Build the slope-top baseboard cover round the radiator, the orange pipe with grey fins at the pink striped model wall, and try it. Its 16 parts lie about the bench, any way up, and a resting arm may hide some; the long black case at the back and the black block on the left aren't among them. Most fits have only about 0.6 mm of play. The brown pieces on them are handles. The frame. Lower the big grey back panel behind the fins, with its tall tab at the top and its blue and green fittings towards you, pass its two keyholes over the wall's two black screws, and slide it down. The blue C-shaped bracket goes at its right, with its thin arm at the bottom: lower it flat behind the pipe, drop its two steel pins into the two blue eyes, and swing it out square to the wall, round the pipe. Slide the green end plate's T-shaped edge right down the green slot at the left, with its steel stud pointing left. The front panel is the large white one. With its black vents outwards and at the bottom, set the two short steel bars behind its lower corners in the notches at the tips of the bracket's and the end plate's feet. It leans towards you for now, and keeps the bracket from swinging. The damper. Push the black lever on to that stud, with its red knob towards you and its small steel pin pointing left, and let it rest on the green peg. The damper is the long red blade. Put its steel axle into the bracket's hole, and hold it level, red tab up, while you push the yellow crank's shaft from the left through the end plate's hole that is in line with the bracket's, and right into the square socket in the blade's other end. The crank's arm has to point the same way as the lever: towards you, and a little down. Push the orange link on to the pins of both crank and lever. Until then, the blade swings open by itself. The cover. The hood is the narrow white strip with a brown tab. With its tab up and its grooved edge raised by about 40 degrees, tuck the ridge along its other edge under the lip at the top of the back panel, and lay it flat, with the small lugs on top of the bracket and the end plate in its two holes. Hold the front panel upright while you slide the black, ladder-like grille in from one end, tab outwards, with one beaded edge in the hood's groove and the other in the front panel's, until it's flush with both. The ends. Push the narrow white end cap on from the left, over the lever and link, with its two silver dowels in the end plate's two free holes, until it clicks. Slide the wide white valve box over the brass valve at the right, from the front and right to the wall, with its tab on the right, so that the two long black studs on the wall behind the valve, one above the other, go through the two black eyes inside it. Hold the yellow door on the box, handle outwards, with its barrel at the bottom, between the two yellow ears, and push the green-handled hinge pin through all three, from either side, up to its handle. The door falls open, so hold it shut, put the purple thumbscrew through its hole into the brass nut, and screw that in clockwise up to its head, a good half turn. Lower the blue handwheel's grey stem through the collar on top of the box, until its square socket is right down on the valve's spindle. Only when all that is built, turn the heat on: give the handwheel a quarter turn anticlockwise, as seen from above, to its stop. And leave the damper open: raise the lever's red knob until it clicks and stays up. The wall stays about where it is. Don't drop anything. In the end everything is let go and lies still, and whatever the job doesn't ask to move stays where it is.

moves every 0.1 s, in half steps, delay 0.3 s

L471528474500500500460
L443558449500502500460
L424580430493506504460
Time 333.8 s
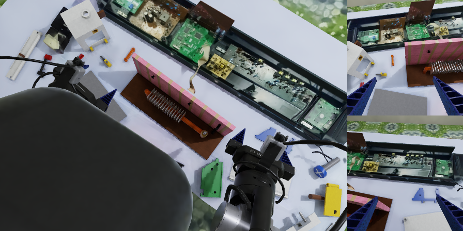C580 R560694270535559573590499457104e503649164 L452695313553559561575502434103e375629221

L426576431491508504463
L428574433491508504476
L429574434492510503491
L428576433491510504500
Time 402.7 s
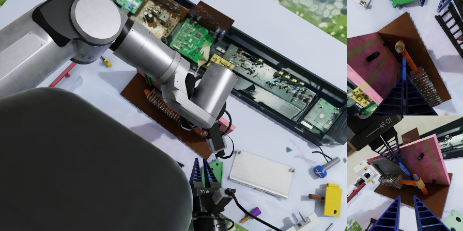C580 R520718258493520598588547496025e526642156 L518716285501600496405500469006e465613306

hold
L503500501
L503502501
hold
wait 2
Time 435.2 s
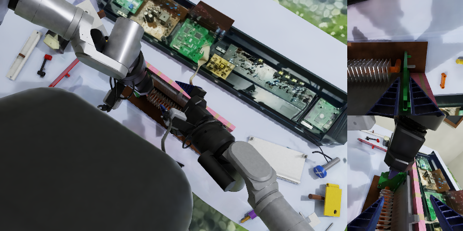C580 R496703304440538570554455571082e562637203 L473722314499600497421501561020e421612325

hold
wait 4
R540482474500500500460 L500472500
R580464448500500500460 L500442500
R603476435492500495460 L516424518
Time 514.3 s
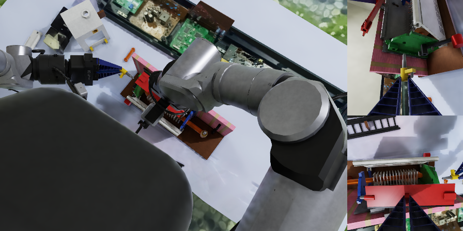C580 R493705301476597502423480560008e542591261 L460721327596529504474590465013e393637303

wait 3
R499512498492496505493
R496526498484494513493
R499520503491500508493
R499518503498502504493e511546488
R498520501497498502493e510550486
R497520499
R497510502
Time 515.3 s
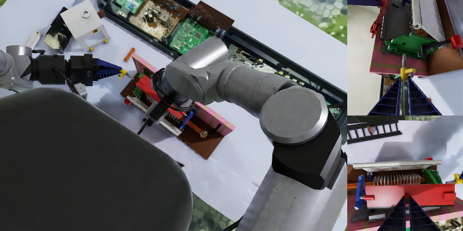C580 R492709301472596495422480559008e543599260 L460721327596529504474590465014e393637303

R497510499
R498512501e503524491
R500514500e505528490
R497512499
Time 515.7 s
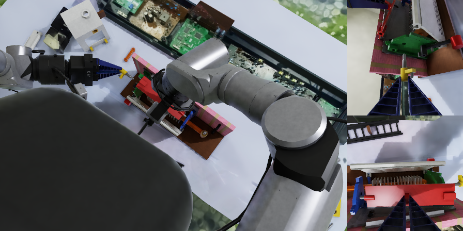C580 R492712301471595493422480560008e544605258 L460721327596529504474590465014e393637303

R500512500
R497508499
R498504501
hold
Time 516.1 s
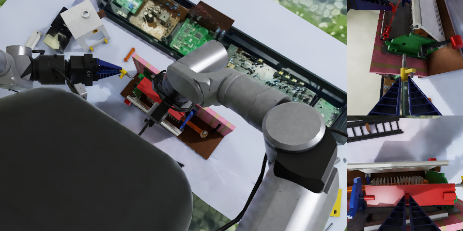C580 R492715300471595493422480560008e544608257 L460721327596529504474590465014e393637303

hold
hold
hold
hold
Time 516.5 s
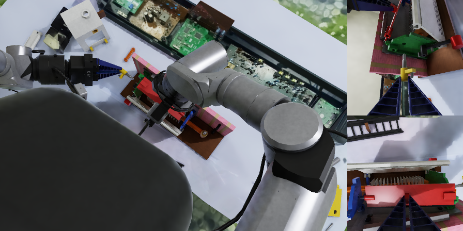C580 R492715301471595493422480560008e544609257 L460721327596529504474590465014e393637303

hold
hold
R499504498
R501506497498502501493
R501504497
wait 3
R500498500
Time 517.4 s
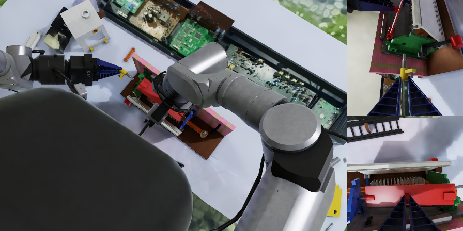C580 R492716300470595493423480560008e544610257 L460721327596529504474590465014e393637303

R498496501500502500493
hold
hold
hold
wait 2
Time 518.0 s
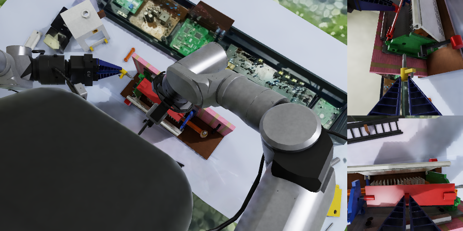C580 R492716300470595493423480561008e544609257 L460721327596529504474590465014e393637303

hold
R503500501
R504500502
hold
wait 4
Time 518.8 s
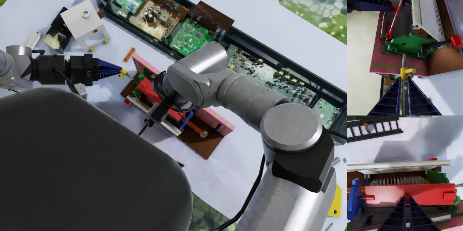C580 R493716301470595494423480561008e543609257 L460721327596529504474590465014e393637303

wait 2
R499502496498500497493
R498504494497498495493
R501504497498498494493
R504506499497500492493
R503506501495500492493e483514504
R501506502495500492493e482518502
R500508500494500494493
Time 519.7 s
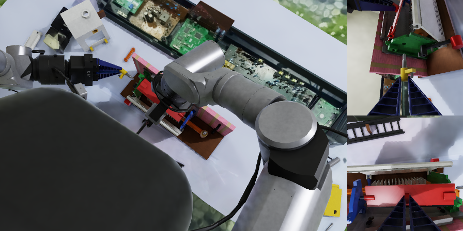C580 R492716300474596491422485561008e541610258 L460721327596529504474590465014e393637303

R500508500494500494493
R500506500496500493493
R500506500496500493493
R502506499496500493493
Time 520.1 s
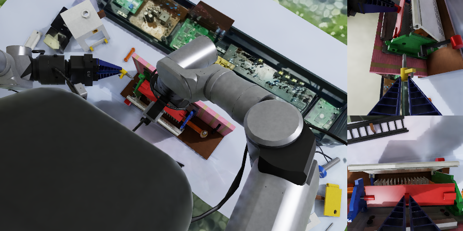C580 R493718300479597487421491561008e537612259 L460721327596529504474590465014e393637303

R502508499496500493493
R502508499495500492493
R502506499495500492493
R503504498
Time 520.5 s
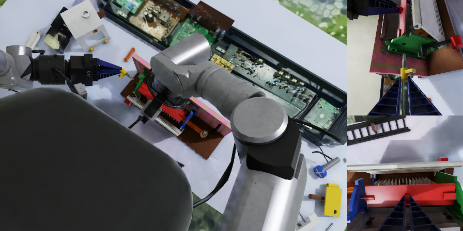C580 R493719300483597484421496562008e533613261 L460721327596529504474590465014e393637303

Re499508496
hold
hold
hold
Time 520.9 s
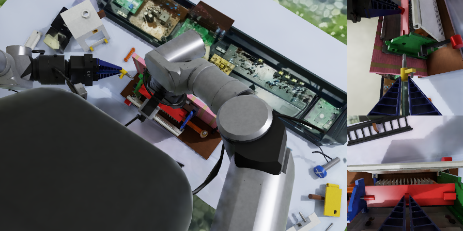C580 R493720300487597482421501561008e529614261 L460721327596529504474590465014e393637303

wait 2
R503500498
R505500497
R504500495
hold
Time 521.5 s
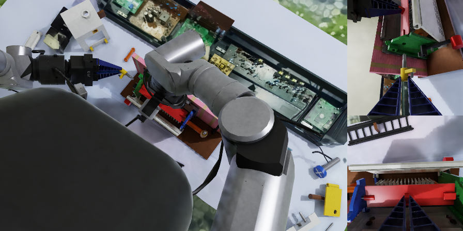C580 R493720300487597482421501562008e530615261 L460721327596529504474590465014e393637303

hold
hold
hold
hold
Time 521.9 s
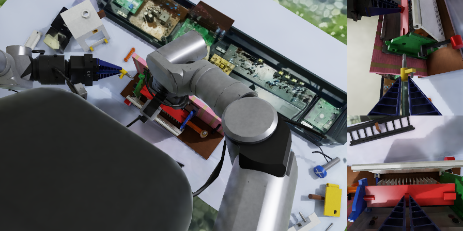C580 R494720299487597482421501562008e531615261 L460721327596529504474590465014e393638303

hold
L507500496505500497490
L513500491510498493490
R500498500501500502493 L515500493510498493490
L508500497505498497490
L507500500505498497490
L509500496507498496490
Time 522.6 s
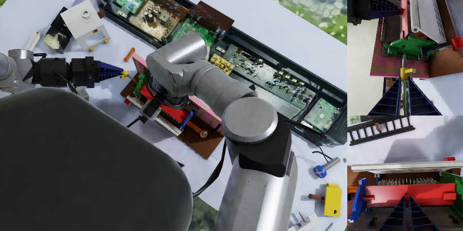C580 R494720299486597482421500562008e531615261 L462721325596526505477593470014e394640302

L509498496507498496490
L508498497507498496490
L509500496505498497490
L506500498
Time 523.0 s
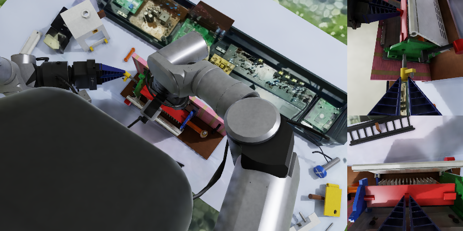C580 R494720299486597482421500562008e531614261 L463721324597523507479594474014e395642300

hold
hold
hold
hold
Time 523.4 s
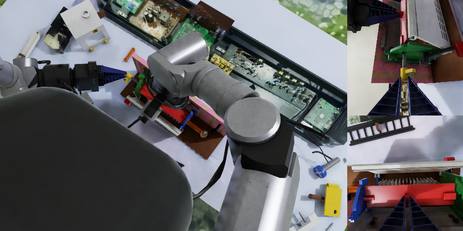C580 R494720299486597482421500562008e531614261 L464721323597522508481595476014e395643299

hold
hold
hold
R500502500
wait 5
L500500500498504497490
L501500497495508496490
L499504496497506499490
hold
L501500497
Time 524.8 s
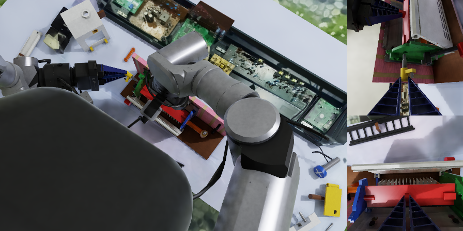C580 R494720299486597482421500562008e531615261 L465721324598520506482595474014e396644298

L499500496
L499502496
L499502496
L499502496
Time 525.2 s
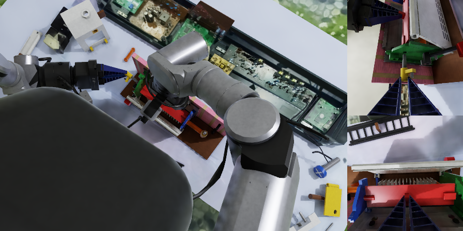C580 R494720299486597482421500562008e531615261 L465721324598520505482595474014e398645297

L499502496
hold
L499502496
L500502493
L500502493
L498502494
L499502496e492494503
Le493494504
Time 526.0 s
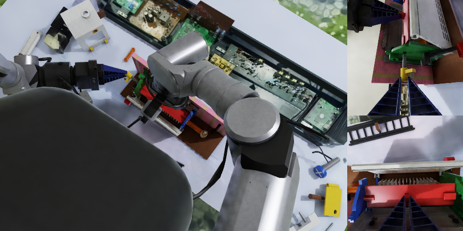C580 R494720299486597482421500562008e531615261 L465721324598520505482595474013e398645297

Le493494504
Le493494504
Le493494504
Le493494504
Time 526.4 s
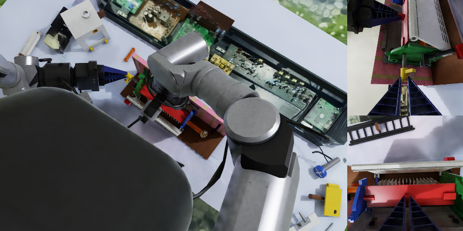C580 R494720299486597482421500562008e531615261 L465721323598520505482595474013e397645297

L498500501499500503490e490490507
Le487488509
hold
hold
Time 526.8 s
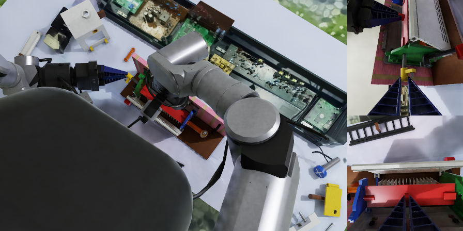C580 R494720299486597482421500562008e531615261 L465722323598521505481595474013e397644297

hold
hold
L502500499
L506500498
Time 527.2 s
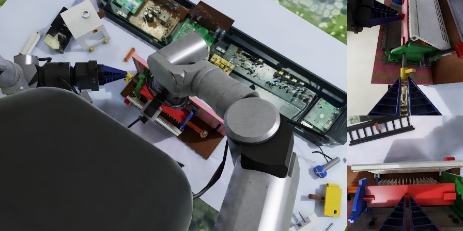C580 R494720299486597482421500562008e531615261 L465721323598521505481595474013e396644298

L508498497
L509498496
L508498495
L507500493
L507500493
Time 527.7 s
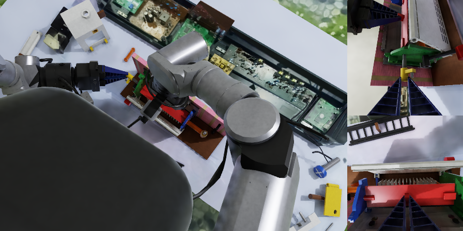C580 R494720299486597482421500562008e531615261 L466721322598521505481595474014e396643298

L510498493
L508498495
L507498493
L507500493
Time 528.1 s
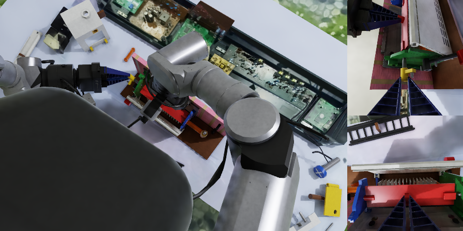C580 R494720299486597482421500562008e531615261 L467721321598521505481595474013e395643299

L509500492
L511500491
L511498491
L509498492
